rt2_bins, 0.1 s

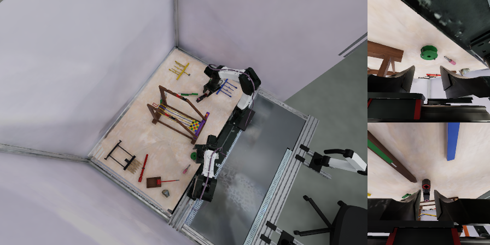R 294 -313 42, 2 16 -99, -95 33 3, 37. L 123 146 61, 18 12 -98, -55 84 0, 72. Camera 128 300 1298, 15 -24 -96, -84 -54 1

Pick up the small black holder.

0 129 128 128 128 128 128 144 128 128 128 128 128 128 50
